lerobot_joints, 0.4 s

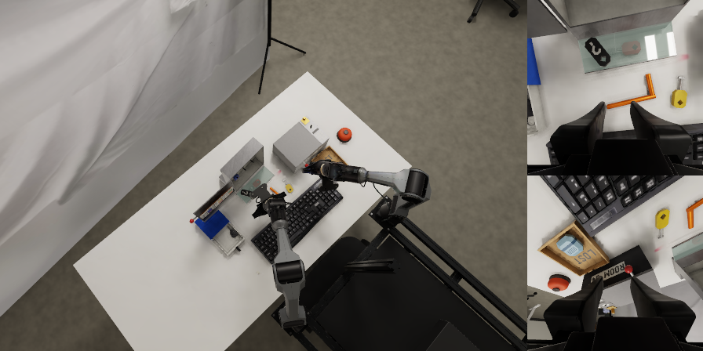R joints 18 96 -63 -25 47 -103, 352 -189 137, 41 -14 -90, 53 84 11, 40. L joints -36 117 -83 11 46 -34, 388 68 69, 28 -4 -96, -12 -99 0, 38. Camera 189 252 1434, 21 -19 -96, -68 -73 -1
{"right_j1.pos": 18.2, "right_j2.pos": 96.3, "right_j3.pos": -63.0, "right_j4.pos": -25.0, "right_j5.pos": 47.0, "right_j6.pos": -103.4, "right_grip.pos": 41, "left_j1.pos": -35.8, "left_j2.pos": 117.2, "left_j3.pos": -82.8, "left_j4.pos": 11.0, "left_j5.pos": 45.8, "left_j6.pos": -34.4, "left_grip.pos": 38}

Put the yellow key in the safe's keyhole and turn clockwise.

{"right_j1.pos": 24.1, "right_j2.pos": 102.5, "right_j3.pos": -67.3, "right_j4.pos": -24.3, "right_j5.pos": 47.5, "right_j6.pos": -105.8, "right_grip.pos": 41, "left_j1.pos": -29.0, "left_j2.pos": 113.8, "left_j3.pos": -76.7, "left_j4.pos": 8.3, "left_j5.pos": 42.6, "left_j6.pos": -27.7, "left_grip.pos": 39}
